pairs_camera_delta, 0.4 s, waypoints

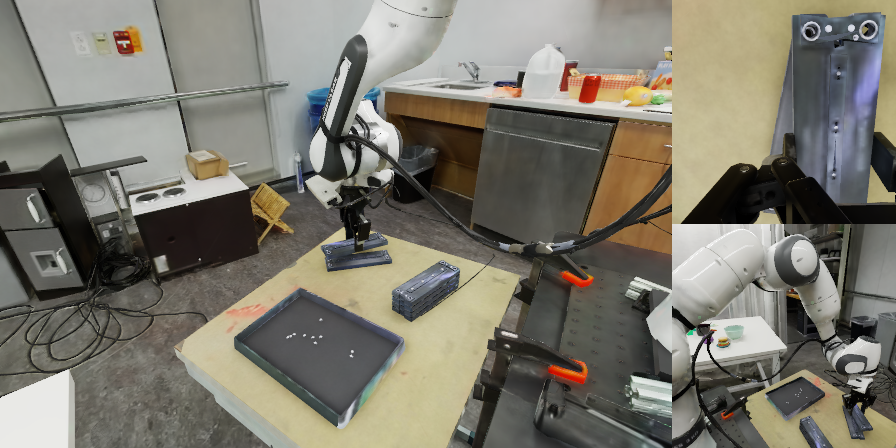R 46 47 887, 3 87 49, -36 -44 82, 53. Camera 398, -4 -88 -47

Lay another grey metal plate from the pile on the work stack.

position x=+25 y=-20 z=-45 rotation rx=-1.9 ry=-16.7 rz=-9.8 grip=-40
